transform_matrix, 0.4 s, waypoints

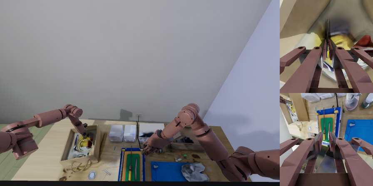R 316 -30 279, -1 42 -91, 0 -91 -42, 17. L 524 445 67, -1 0 -100, -56 -83 0, 7. Base. Camera 57 -1 908, 77 0 -64, 0 -100 0
right matrix: 1.000 -0.002 -0.009 0.316 0.002 -0.905 0.425 -0.030 -0.009 -0.425 -0.905 0.279; gripper: 0.017
left matrix: 0.828 -0.560 -0.005 0.524 -0.560 -0.828 0.001 0.445 -0.005 0.002 -1.000 0.067; gripper: 0.007
base: 0.000 0.000 0.000

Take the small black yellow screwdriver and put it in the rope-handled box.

right matrix: 1.000 0.000 -0.011 0.316 0.004 -0.906 0.423 -0.030 -0.010 -0.423 -0.906 0.279
left matrix: 0.828 -0.561 0.001 0.524 -0.561 -0.828 -0.004 0.445 0.003 0.003 -1.000 0.066; gripper: 0.022
